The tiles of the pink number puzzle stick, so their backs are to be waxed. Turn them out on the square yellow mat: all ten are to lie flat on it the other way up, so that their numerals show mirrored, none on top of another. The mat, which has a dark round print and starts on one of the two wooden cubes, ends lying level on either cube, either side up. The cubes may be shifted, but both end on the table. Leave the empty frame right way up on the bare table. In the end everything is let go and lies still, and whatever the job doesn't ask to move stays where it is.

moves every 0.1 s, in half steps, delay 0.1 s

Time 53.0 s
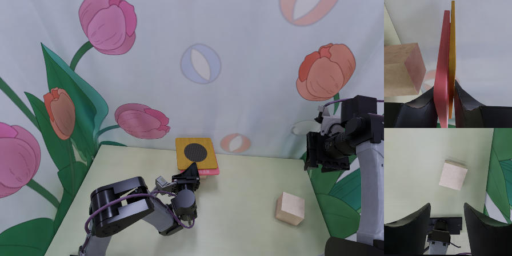C545 R595629336504590543599501489049 L501664363488497599515401499017

L511466485503508563490
L511468485501508565490
L513468485503508565490
L515472485504508567490
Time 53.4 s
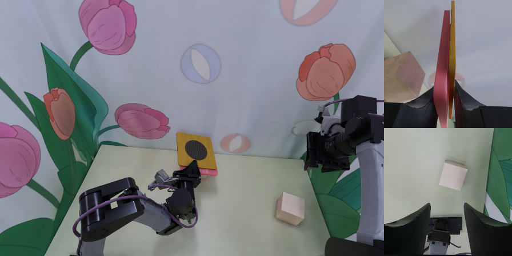C545 R595629336504590543599501489049 L501658362490494599536407498017

L516476487504506569490
L516474489504506567490
L516470490505506564490
L518468490507506562490
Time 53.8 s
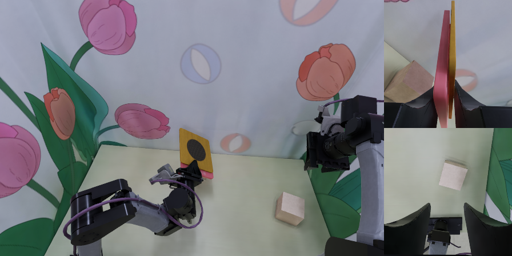C545 R595629336504590543599501489049 L501654360493491599562421497017

L523470491507506564490
L525470493507506564490
L526466497508506560490
L526464499508506560490
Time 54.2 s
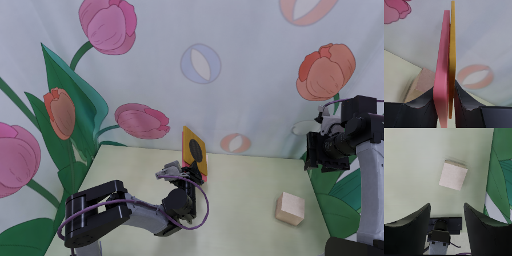C545 R595629336504590543599501489049 L500652358496489599582443497017

L526470499508506560490
L528474498508506560490
L528476498508506560490
L529480500508504560490
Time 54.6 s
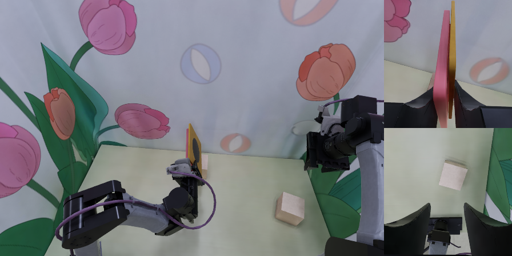C545 R595629336504590543599501489049 L501650358500488599596472496017

L529484500508504560490
L529490502509504562490
L529500502507504564490
L531510504505504564490
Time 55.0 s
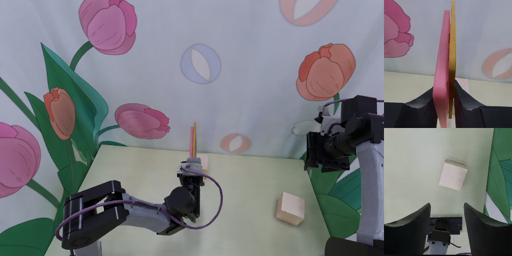C545 R595629336504590543599501489049 L501648358502486599600497497017

L534518505505504566490
L534524505504504567490
L534528505504502567490
L534526507505502566490
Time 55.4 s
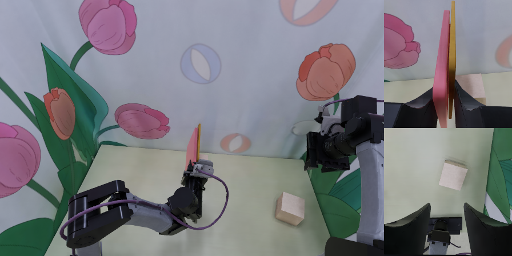C545 R595629336504590543599501489049 L502650358505487599598522498017

L534530507505502566490
L535532509504502567490
L535532509503502565490
L537532509503502565490
